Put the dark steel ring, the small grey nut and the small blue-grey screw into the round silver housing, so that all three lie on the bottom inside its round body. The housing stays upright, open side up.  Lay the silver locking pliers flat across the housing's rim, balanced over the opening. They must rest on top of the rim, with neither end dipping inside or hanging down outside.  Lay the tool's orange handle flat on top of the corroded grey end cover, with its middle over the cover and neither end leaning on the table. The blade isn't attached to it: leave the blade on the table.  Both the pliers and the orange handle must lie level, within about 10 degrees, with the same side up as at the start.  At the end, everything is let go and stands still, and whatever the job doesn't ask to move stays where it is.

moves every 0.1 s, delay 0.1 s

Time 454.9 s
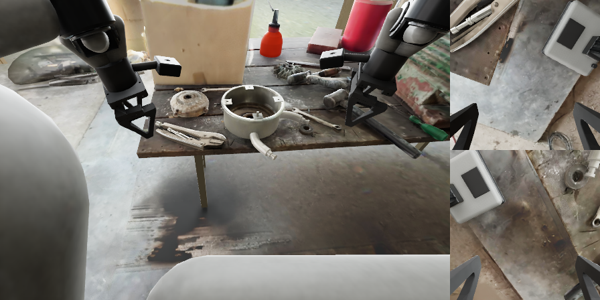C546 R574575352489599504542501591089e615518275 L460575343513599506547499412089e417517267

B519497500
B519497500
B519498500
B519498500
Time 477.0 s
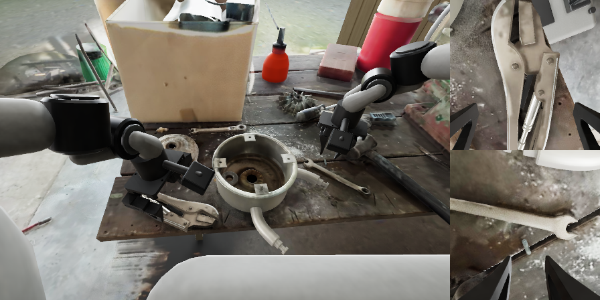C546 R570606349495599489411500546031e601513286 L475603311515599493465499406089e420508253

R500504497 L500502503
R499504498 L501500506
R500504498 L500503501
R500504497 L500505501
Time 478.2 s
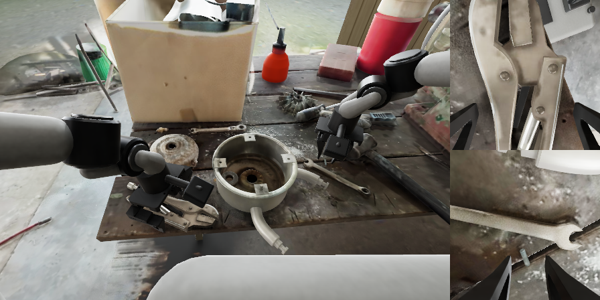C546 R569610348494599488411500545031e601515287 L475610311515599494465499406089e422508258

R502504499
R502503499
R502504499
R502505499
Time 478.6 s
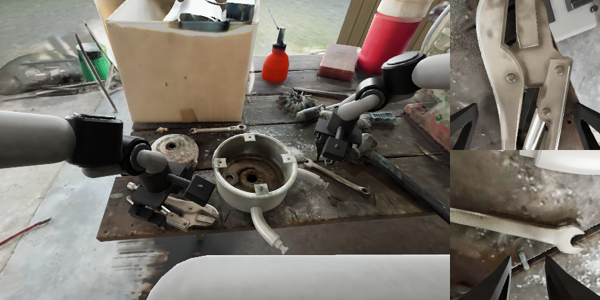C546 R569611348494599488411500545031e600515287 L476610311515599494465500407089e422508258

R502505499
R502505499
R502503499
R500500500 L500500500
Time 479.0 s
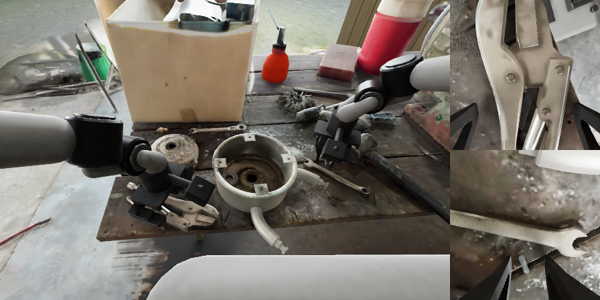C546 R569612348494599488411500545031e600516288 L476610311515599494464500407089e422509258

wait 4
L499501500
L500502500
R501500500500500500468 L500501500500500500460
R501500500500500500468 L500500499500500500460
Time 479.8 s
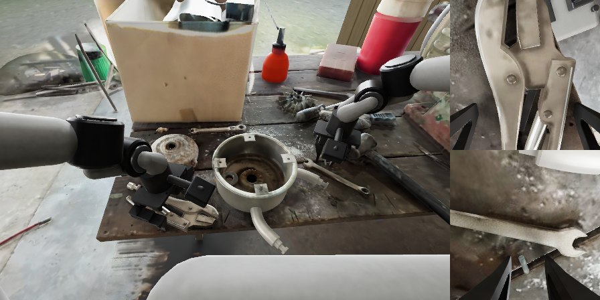C546 R568612349494599488411500545017e600516288 L476611312515599494464500407074e422509259

R502500499500500500483 L499500499500500500460
R502500499 L499500499500500500460
L499500499500499500460
L500499499500500500460
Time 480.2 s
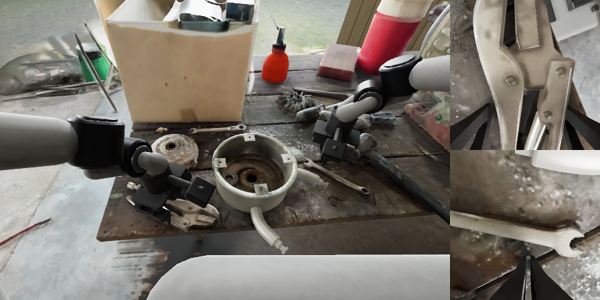C546 R568612349494599489411500545004e600516288 L476611312515599495464500407064e422509258

R500487499 L498491498
R499474500 L495483497
R491458502500502499496 L493469496
R482447506501503500496 L496456500
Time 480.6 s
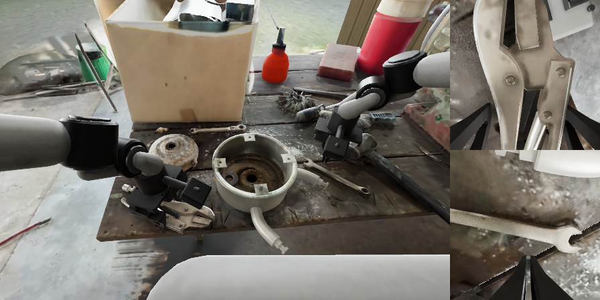C546 R568606348494599487411501546004e600513286 L473608309514599492465497406064e422507254

R476455508500512501496 L496452501
R476468507499520501496 L494453501
R472477506499523502496 L494456504502499499490
R469480505498523502496 L495456510
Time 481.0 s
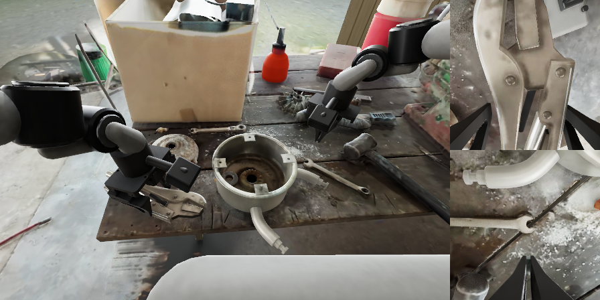C546 R558593352488599489426499568004e598506284 L470592309514599493466498406064e422502244

R466483505498523502496 L496471527502490500490
R462484505498522502496 L496485542501481501490
R459485505498522502496e491495507 L496496551501478502490
R459484507499522503496e490497509 L502501550501480501490
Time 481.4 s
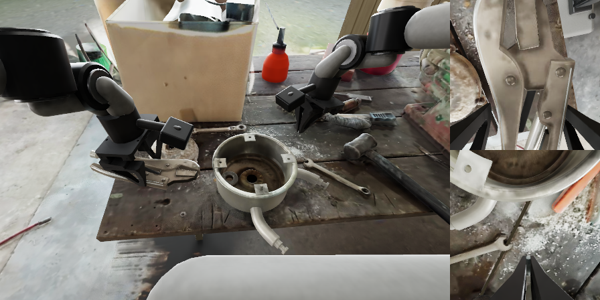C546 R546589354483598490455501589004e595504285 L466585323514599497489499401064e423502250

R461484507500519504496 L503503550501481500490
R468489505499516502496 L501501551501481500490
R476489504500511502496 L501501552501480501490
R479487504501508502496 L503501552501480501490
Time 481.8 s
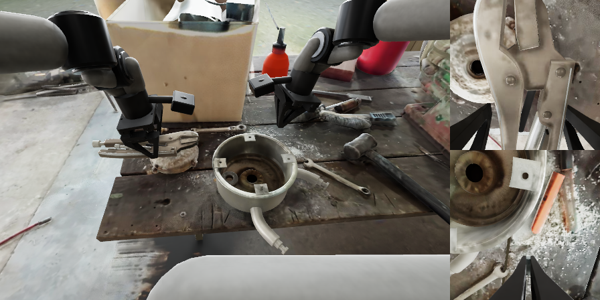C546 R534586356478597493478502598004e591503288 L464588343511599501520499402064e426506268

R489491502501504501496 L505500545501484500490
R494493501 L505499539501486500490
R495493501 L505497529501490500490
R495493501 L504496522501493499490
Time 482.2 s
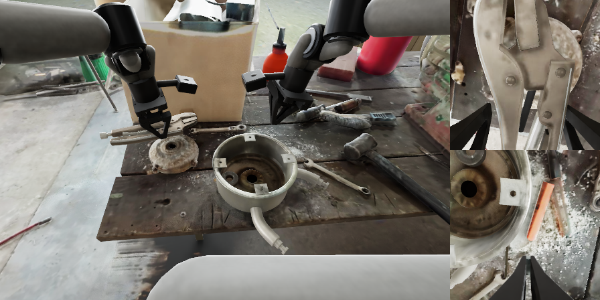C546 R533585356477597494483502599004e590503289 L463591359509600503541499409064e431511281

R495493501 L505494512501497499490
R495494500 L503492506
R497496500 L503491503
R499497500 L502491503
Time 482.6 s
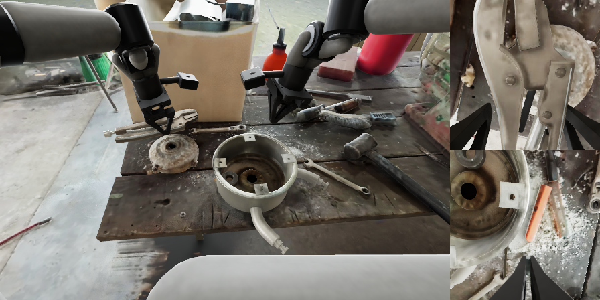C546 R532584356477597495483501598004e590503289 L464592361509600503543499410064e433513284

R500498500 L503491503
R499498500 L503491503
L503492503
L502493503
L501495502
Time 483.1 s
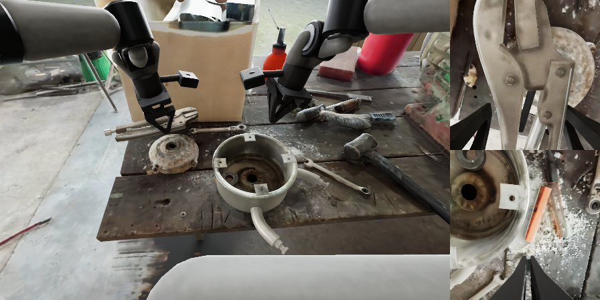C546 R532584356477597495483501598004e590503289 L464590361509599504543499410064e433512284

L501497501
L500498500
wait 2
R494500491504502500496
R488500482508504501496
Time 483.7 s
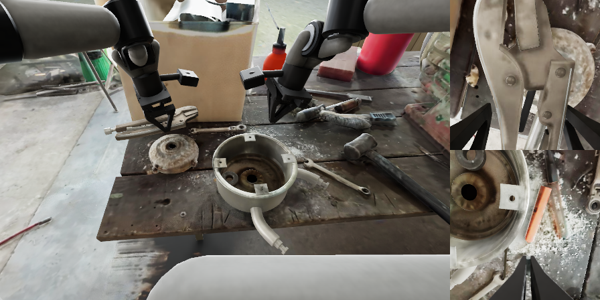C546 R530584356476597498484498599004e590502288 L464590362509599504543500410064e433512284

R484501473510505501496
R488504472512507501496
R489504474511506501496
R491506481509505500496
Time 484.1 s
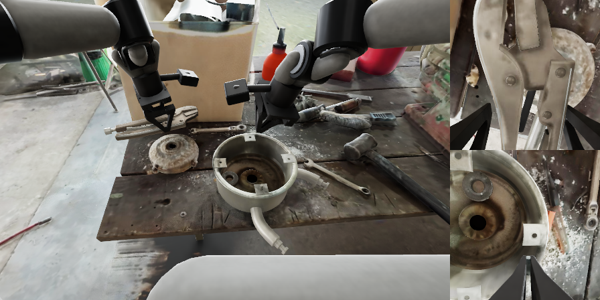C546 R521584344473595516490481598004e592500285 L464590362509599504543500410064e433512284

R493508487509505500496
R493512486508505501496
R491514483507505501496
R491526488503503500496
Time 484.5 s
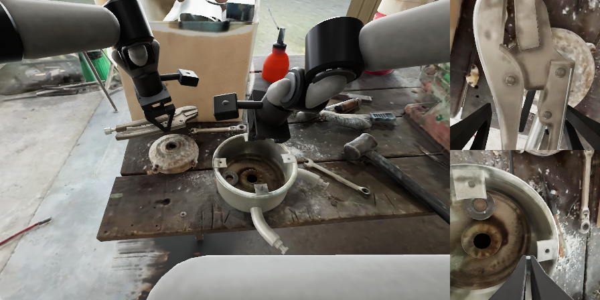C546 R517586341474591532498466594004e592503286 L464590362509599504543500410064e433512284

R489533494
R492534497e494527521
R497521499e498519513
R498517501
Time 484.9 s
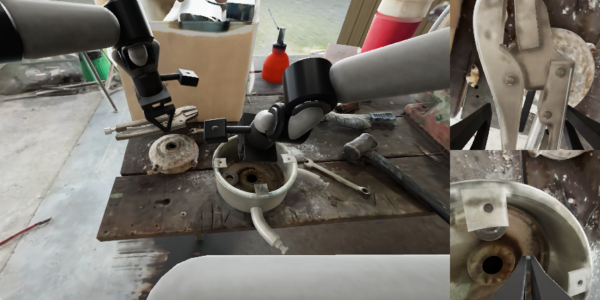C546 R513598337473592530498469595004e590509292 L464590362509599504543500410064e433512284

R499514507
R499516506
R499515503
R499512503
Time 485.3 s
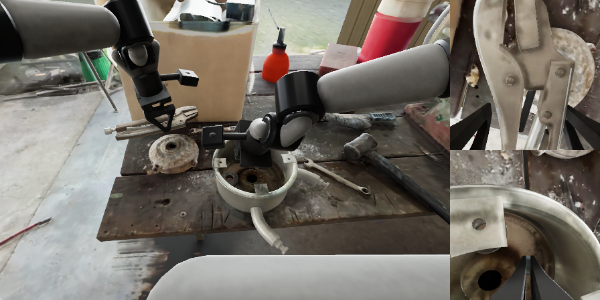C546 R512601340474591532498467594004e589514295 L464590362509599504543500410064e433512284

R500512502
R501511501
R501511500
R501511501
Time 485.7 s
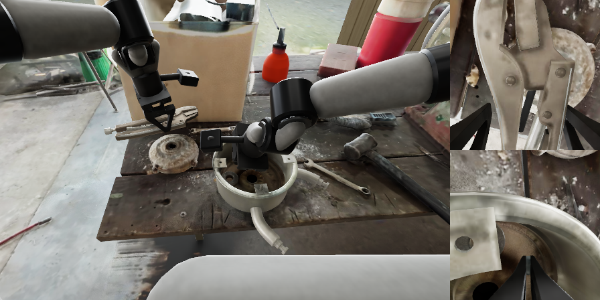C546 R511604341474591532498467594004e588516297 L464590362509599504543500410064e433512284

R501510501
R502507500499500499514
R503504499499500499514
R503504499499500499512
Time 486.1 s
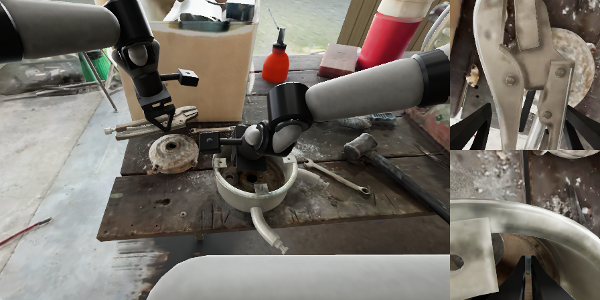C546 R510606341474591531498467594015e587517298 L464590362509599504543500410064e433512284

R504504499
R504503500
R503502499
R501501499
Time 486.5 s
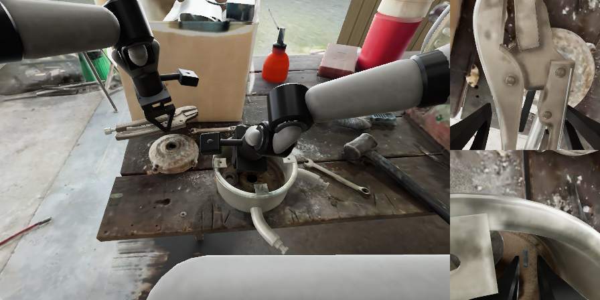C546 R511606342474591532498467594016e587517298 L464590362509599504543500410064e433512284

R501501499
hold
hold
hold
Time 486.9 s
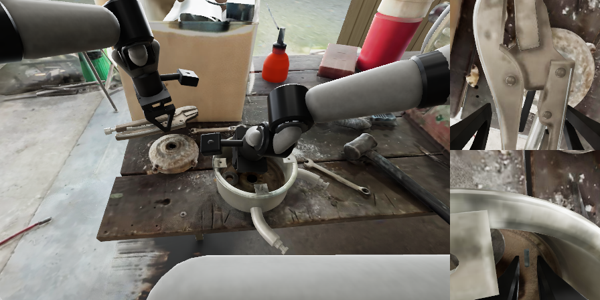C546 R511607341474592531498468595016e588516297 L464590362509599504543500410064e433512284

hold
R503487496
R505475493
R504456487
R502445482
R493454482499492500500
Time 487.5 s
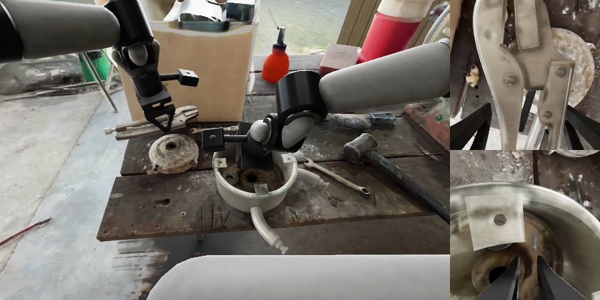C546 R512595335474592529497469595016e590510293 L464590362509599504543500410064e433512284

R489471483496484499500e503478486
R484482484494480499507
R480486482493478499507
R475489482494476498508
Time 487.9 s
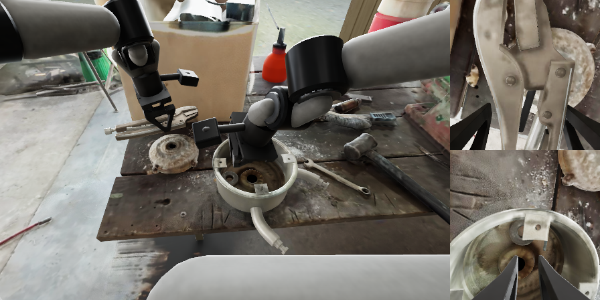C546 R507588326470595511471480594022e590503289 L464590362509599504543500410064e433512284

R473494482494477498505
R470497480493477499506
R470497481493477499500
R472501483493476499506
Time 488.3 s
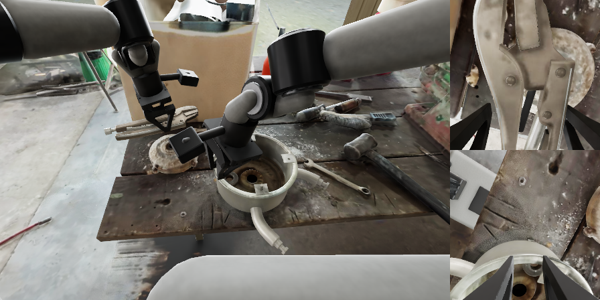C546 R496588319472596491442490581028e584503292 L464590362509599504543500410064e433512284

R473505483492476499505
R474512483493479498506
R473515484495481498500e475522522
R475524486499489497500e474522519
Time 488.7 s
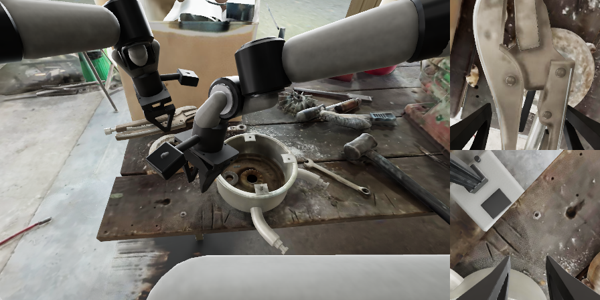C546 R487593313481595475420500559034e575508299 L464590362509599504543500410064e433512284

R477530489503497497500
R484525494505500498500
R489518497503500499500
R494506502
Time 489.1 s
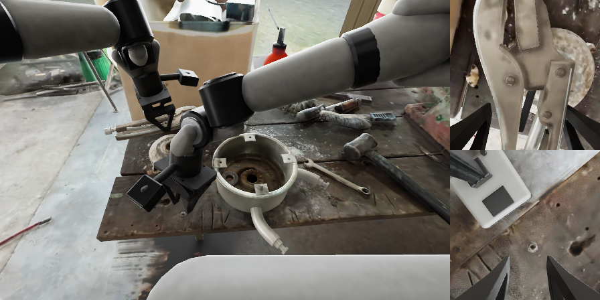C546 R480603309486596477417501556034e568514304 L464590362509599504543500410064e433512284

R497501503
R498498502
R498498501
R498498501
R497498501
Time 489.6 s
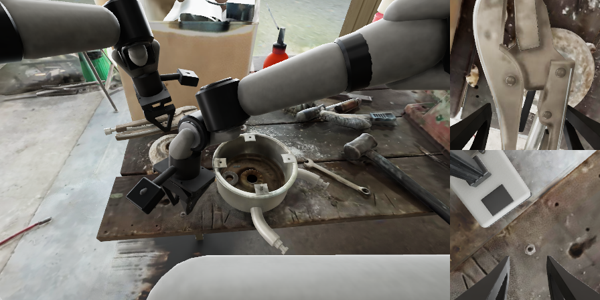C546 R480604310486596478418501557034e567515304 L464590362509599504543500410064e433512284

R498498501
R499498500
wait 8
R500503500
R500508500
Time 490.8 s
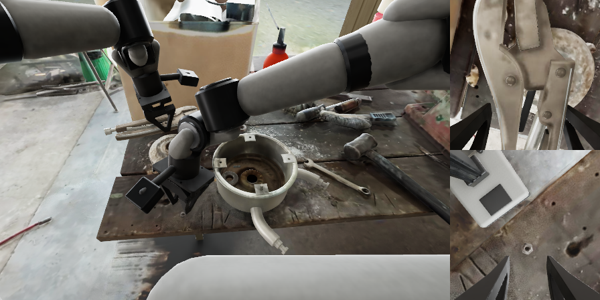C546 R480604310485596478418500557034e566516304 L464590362509599504543500410064e433512284

R501513499
R501516499
R500513500
R500510500
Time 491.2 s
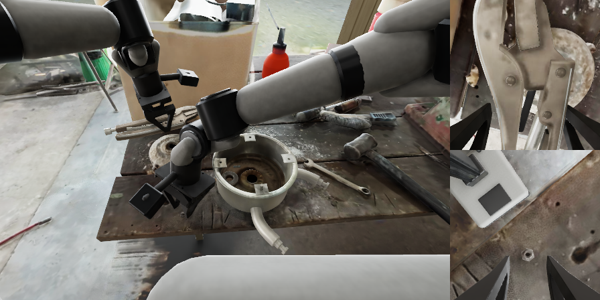C546 R480609310485597478418500558034e566518305 L464590362509599504543500410064e433512284

R499507499
R500505499
R500503499
hold
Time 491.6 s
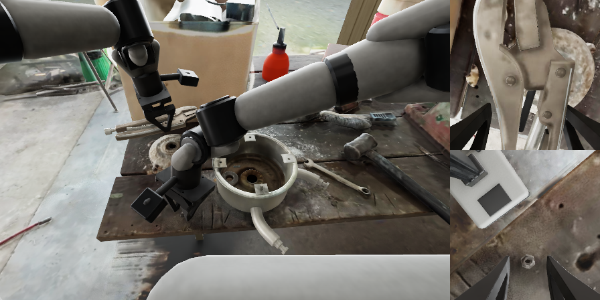C546 R480611310485596478418500558034e565519306 L464590362510599504543500410064e433512284

hold
hold
R501501500500499500465
R501500500500499500465
R500499500500499500479
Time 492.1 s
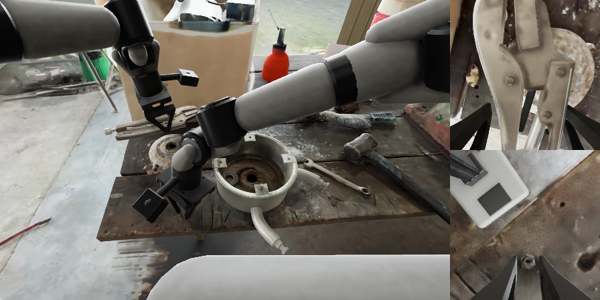C546 R480612310485597479418500557012e565520306 L464590362509599504543500410064e433512284

R500499500500500500489
R500499500500500500489
R500499500500500500489
R500486500
R500473500
R505455503
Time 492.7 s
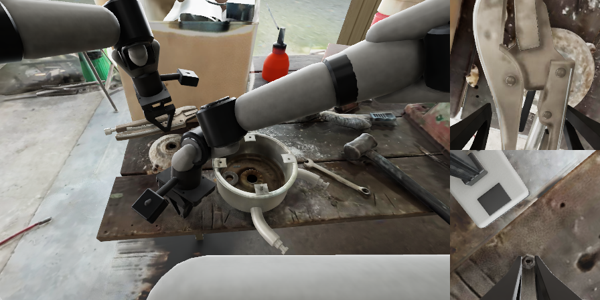C546 R480609309485596478418500557012e566517305 L464590362510599504543500410064e433512284

R510443508
R520452512499506498490
R525463513496512496490
R530475514493518494490
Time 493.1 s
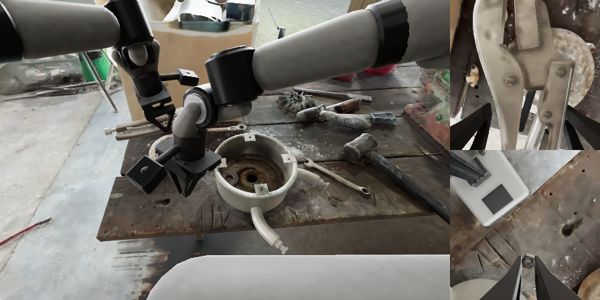C546 R486591313485596476422504563012e573508300 L464590362510599504543500410064e433512284

R530479516493522494490
R533485517492522494490
R536488518492522494490e521498492
R539491521492523494490e521500492
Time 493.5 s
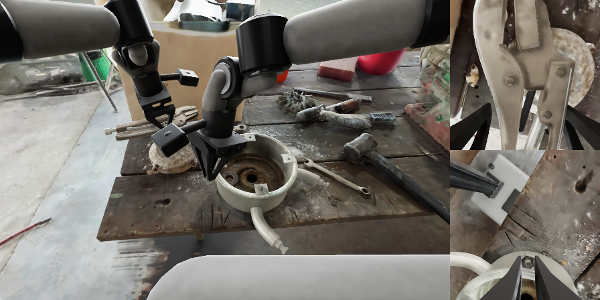C546 R500586319486595471446518582012e580505296 L464590362510599504543500410064e433512284

R539493520491523495490
R535495517491520495490
R531494514493518496490
R521495509495512497490
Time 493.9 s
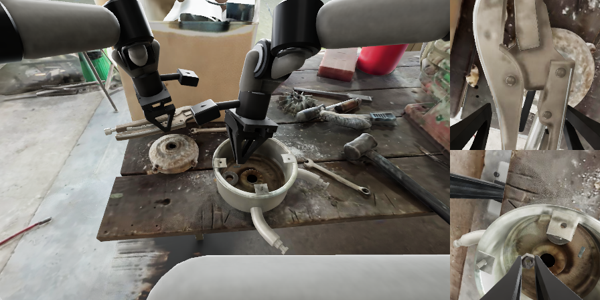C546 R513585326483592465472529592012e585505294 L464590362510599504543500410064e433512284

R515495506496509498490
R508496502497505499490
R503496499
R501496499
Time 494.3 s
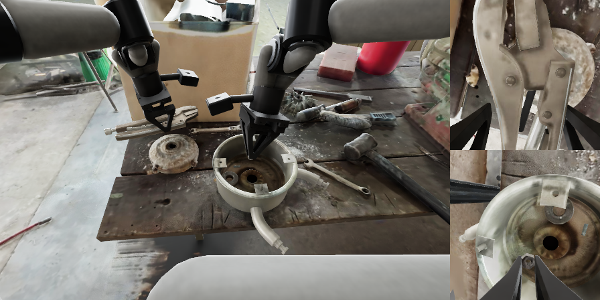C546 R517585328482592464480532592012e587504293 L464590362510599504543500410064e433512284

R501496499
R501496499
R501496499
R500497500
R500497501
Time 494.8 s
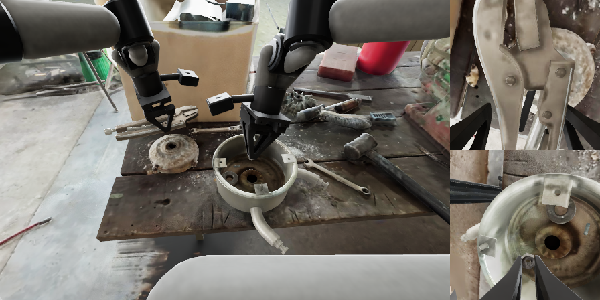C546 R517585328482591463480533592012e587504293 L464590362510599504543500410064e433512284

R500497501
R499498500
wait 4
R498508496
R497518492
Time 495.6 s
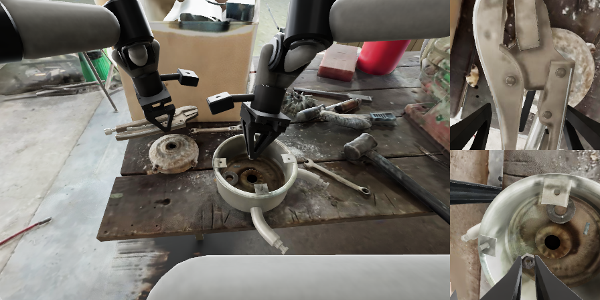C546 R517585328482591463481533592012e587506293 L464590362510599504543500410064e433512284

R496530488
R495534485
R495531486
R496517491
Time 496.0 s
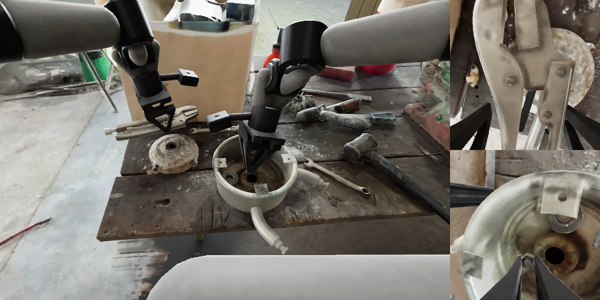C546 R516596325481591464481533593012e587510295 L464590362510599504543500410064e433512284

R497514493
R497515494
R497517491
R498514493
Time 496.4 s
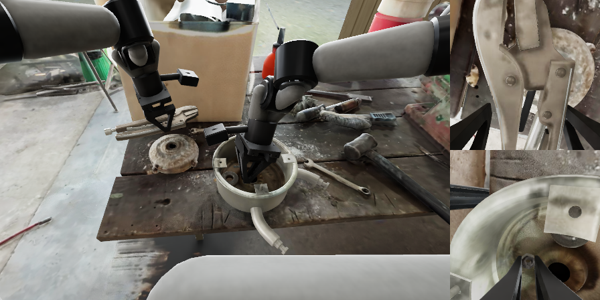C546 R515601323481591463481533592012e587513297 L464590362510599504543500410064e433512284

R498510495
R499509495
R499509495
R499509495
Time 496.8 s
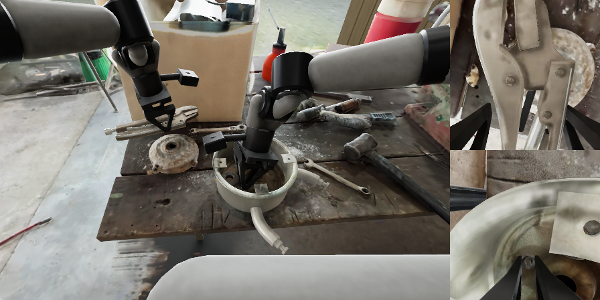C546 R514604322481591463481533592012e586515298 L464590362510599504543500410064e433512284

R499509495
R500508496
R500505497501500499514
R500503498501500499513
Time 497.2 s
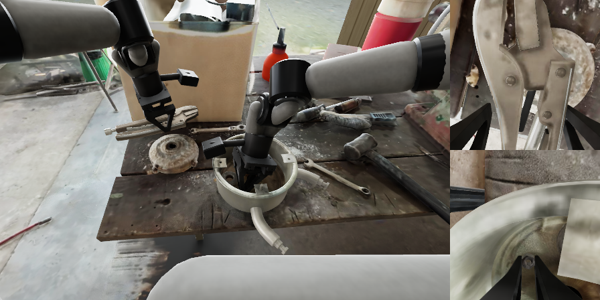C546 R514606321481591463482533592013e586517298 L464590362510599504543500410064e433512284

R500502498500499499511
R500501498
R500501497
R501500498e503503500
